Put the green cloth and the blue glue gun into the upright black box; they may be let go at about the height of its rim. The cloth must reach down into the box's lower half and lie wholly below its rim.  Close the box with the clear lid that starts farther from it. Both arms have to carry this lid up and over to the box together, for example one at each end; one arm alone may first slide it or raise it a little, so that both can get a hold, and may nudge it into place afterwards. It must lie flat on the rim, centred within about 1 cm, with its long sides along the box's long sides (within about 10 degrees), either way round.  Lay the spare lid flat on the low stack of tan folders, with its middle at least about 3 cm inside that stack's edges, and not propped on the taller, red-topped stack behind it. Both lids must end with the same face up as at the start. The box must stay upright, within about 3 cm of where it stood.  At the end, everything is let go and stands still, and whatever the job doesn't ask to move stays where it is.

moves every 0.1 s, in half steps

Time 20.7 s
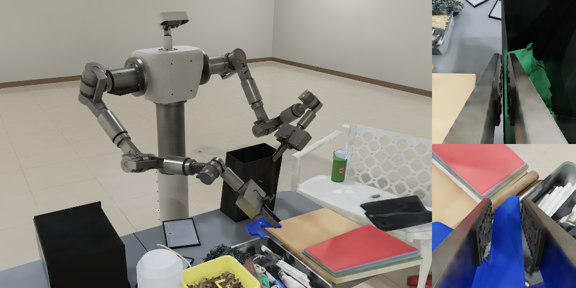C520 R557713608571568480475498403025e427666652 L564686706435567464450499587003e572669786

hold
hold
hold
hold
R499484510
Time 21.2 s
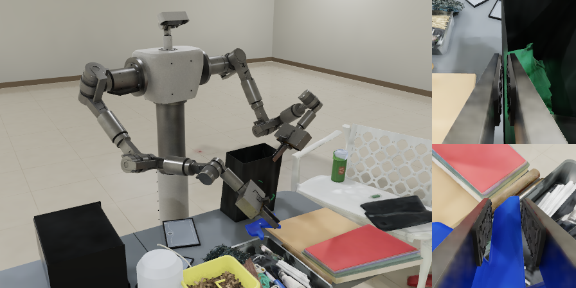C520 R556713608571568480475498403025e427667652 L564686706435567464450499587003e572669786

R500470521504498501490
R498444541507496504490
R497418557510496504490
R498400568513494506490
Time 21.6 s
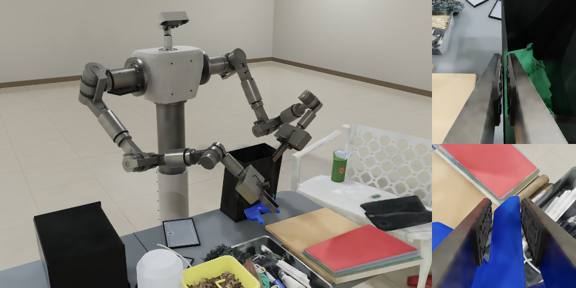C520 R556699618569571487477504403025e430665653 L564686706435567464450499587003e572669786

R496392574515494508490
R497390578513494506490
R497392581513494506490
R497400591515492508490
